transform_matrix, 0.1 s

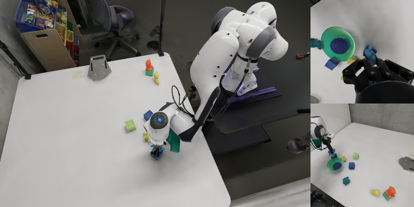R 578 262 119, -2 -2 -100, 42 91 -3, 29. Camera 679 550 1040, -15 -52 -84, -96 27 0
matrix: -0.910 0.415 -0.021 0.578 0.415 0.909 -0.024 0.262 0.009 -0.030 -0.999 0.119; gripper: 0.029

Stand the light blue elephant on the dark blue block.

matrix: -0.908 0.418 -0.008 0.586 0.418 0.908 -0.018 0.266 0.000 -0.020 -1.000 0.112; gripper: 0.000
